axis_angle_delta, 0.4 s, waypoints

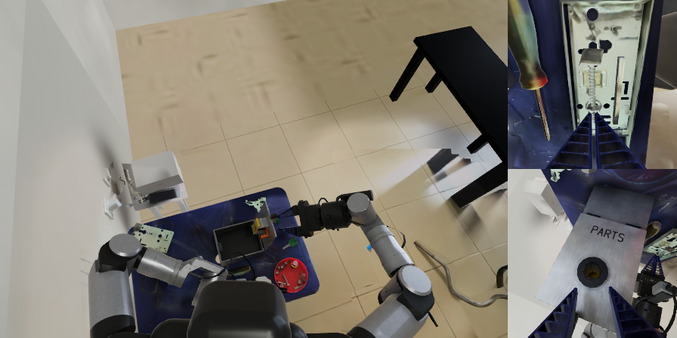R 411 -140 214, 6 83 -56, -91 -19 -37, 40. L 186 80 46, 1 -2 -100, -98 -21 0, 6. Camera 73 -40 1272, 46 0 -89, 1 -100 1

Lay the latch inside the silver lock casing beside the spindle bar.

right position: 0.0 0.0 0.0; rotation: 0.00 0.81 -0.59 0.1; gripper: 4.0
left position: -0.2 0.1 -1.6; rotation: 0.06 0.49 -0.87 0.9; gripper: 0.0
